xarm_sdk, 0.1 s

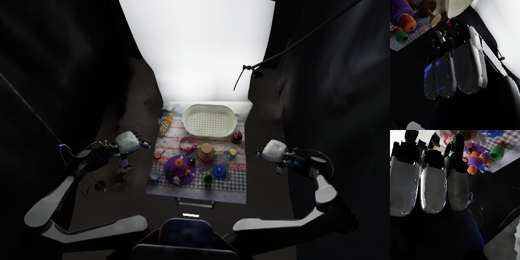R 338 -341 174, -23 28 -93, -73 -68 -2, 93, tips 30 132 72, 32 10 80, 22 74 7, 37 72 -7, 50 71 -23. L 337 260 204, -14 -42 -90, 76 -62 18, 94, tips 19 -131 79, 18 -11 83, 19 -76 9, 34 -74 0, 49 -77 -18. Camera -94 -8 1162, 52 1 -86, 4 -100 1
right.set_servo_cartesian([337.7, -340.8, 174.2, -178.6, 21.2, -46.8])
right.set_gripper_position(850)
right.move_thumb(30.2, 132.5, 71.9)
right.move_index(31.9, 10.3, 80.4)
right.move_middle(21.9, 74.2, 6.7)
right.move_ring(37.5, 72.2, -6.6)
right.move_little(49.6, 71.5, -22.6)
left.set_servo_cartesian([336.6, 259.7, 203.7, 168.9, 24.0, 46.4])
left.set_gripper_position(850)
left.move_thumb(18.7, -131.2, 79.5)
left.move_index(17.5, -11.0, 83.1)
left.move_middle(19.0, -75.8, 9.0)
left.move_ring(34.4, -74.2, 0.1)
left.move_little(48.8, -77.2, -18.4)

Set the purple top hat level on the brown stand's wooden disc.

right.set_servo_cartesian([339.8, -331.8, 170.7, -178.2, 22.3, -47.0])
left.set_servo_cartesian([336.8, 260.7, 203.9, 168.7, 24.0, 46.7])
